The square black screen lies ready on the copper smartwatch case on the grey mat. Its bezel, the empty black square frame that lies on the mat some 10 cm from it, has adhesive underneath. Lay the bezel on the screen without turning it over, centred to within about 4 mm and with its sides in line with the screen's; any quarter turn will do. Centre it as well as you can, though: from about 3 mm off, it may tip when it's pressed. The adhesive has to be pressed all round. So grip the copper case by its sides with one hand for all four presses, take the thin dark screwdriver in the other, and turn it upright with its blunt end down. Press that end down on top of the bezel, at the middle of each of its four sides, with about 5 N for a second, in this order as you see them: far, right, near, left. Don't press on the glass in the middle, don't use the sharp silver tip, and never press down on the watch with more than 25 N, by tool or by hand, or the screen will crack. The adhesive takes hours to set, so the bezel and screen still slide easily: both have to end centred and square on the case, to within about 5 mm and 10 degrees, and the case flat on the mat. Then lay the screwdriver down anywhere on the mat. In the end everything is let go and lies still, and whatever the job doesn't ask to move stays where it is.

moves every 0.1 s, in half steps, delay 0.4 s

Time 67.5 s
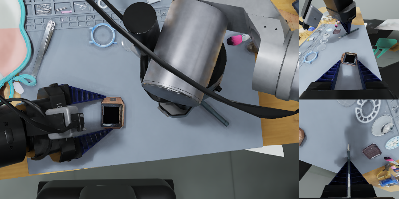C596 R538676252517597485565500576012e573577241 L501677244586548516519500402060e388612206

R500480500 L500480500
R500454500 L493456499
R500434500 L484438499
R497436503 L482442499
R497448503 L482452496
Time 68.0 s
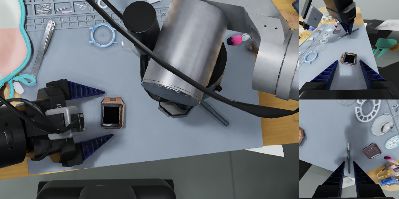C596 R538675252518597485565500576029e573576241 L501676244586549516519499402074e387611206

R499472501e506496497 L490474496
R500490503e504506499 L500490500
hold
hold
hold
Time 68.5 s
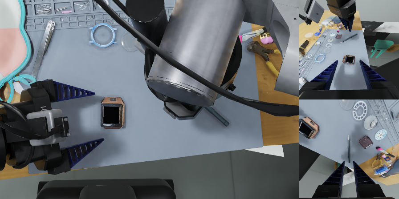C596 R538662252518597485565500576029e575569240 L497664243586549516519499402074e383603205

hold
hold
hold
hold
hold
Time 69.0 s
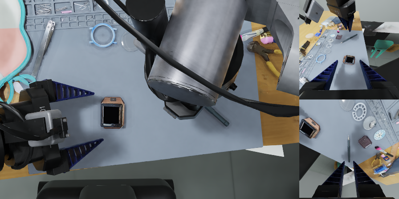C596 R538661252518597485565500576029e576570239 L497663243586549516519500402074e382602204

hold
hold
hold
hold
hold
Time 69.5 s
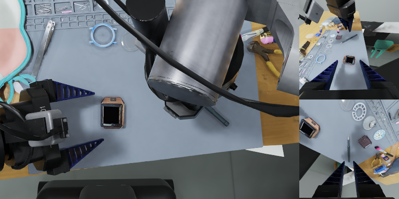C596 R538661252518597485565500576029e576570239 L497663243586549516519500402074e382602205

hold
hold
hold
hold
